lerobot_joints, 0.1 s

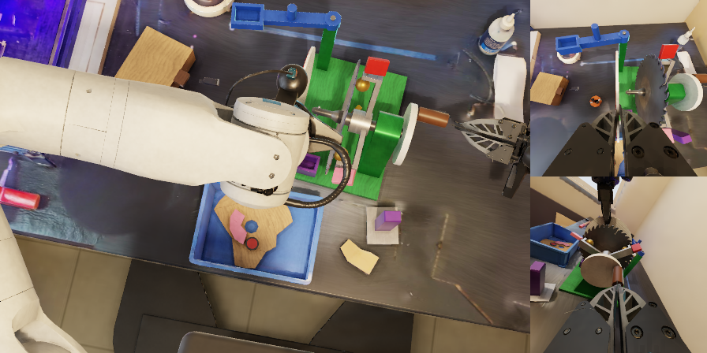R joints -25 -19 -4 -75 46 -48 47, 442 -225 175, 27 91 -32, 86 -8 50, 0. L joints -14 -58 19 -121 -156 -1 69, 403 16 208, 46 -7 -88, -9 -100 3, 4. Camera 107 1 1068, 23 4 -97, 18 -98 0
{"right_j1.pos": -25.4, "right_j2.pos": -19.2, "right_j3.pos": -3.6, "right_j4.pos": -75.2, "right_j5.pos": 46.1, "right_j6.pos": -47.7, "right_j7.pos": 46.7, "right_grip.pos": 0, "left_j1.pos": -14.1, "left_j2.pos": -58.0, "left_j3.pos": 19.4, "left_j4.pos": -121.1, "left_j5.pos": -155.6, "left_j6.pos": -1.1, "left_j7.pos": 69.5, "left_grip.pos": 5}

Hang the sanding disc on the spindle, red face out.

{"right_j1.pos": -25.4, "right_j2.pos": -19.2, "right_j3.pos": -3.6, "right_j4.pos": -75.2, "right_j5.pos": 46.1, "right_j6.pos": -47.7, "right_j7.pos": 46.7, "right_grip.pos": 0, "left_j1.pos": -13.8, "left_j2.pos": -59.6, "left_j3.pos": 19.6, "left_j4.pos": -119.5, "left_j5.pos": -155.8, "left_j6.pos": -0.9, "left_j7.pos": 70.0, "left_grip.pos": 0}
